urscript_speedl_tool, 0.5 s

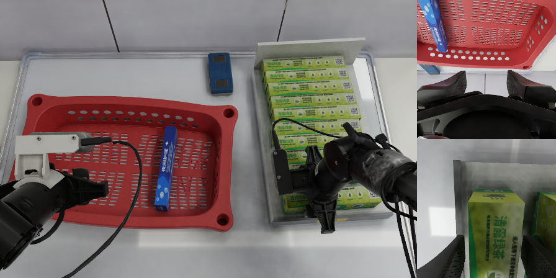R 196 791 244, -7 100 -1, -7 0 100, 50. L -230 626 233, -1 81 59, -100 1 -2, 54. Camera 868, 0 90 43, 100 0 0

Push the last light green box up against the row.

speedl(in_tool([0.001, -0.013, -0.091, -0.07, 0.02, 0.22]), a=5) # right
rq_move(127) # right
speedl(in_tool([0.000, -0.001, 0.000, 0.00, 0.00, 0.00]), a=5) # left
rq_move(118) # left
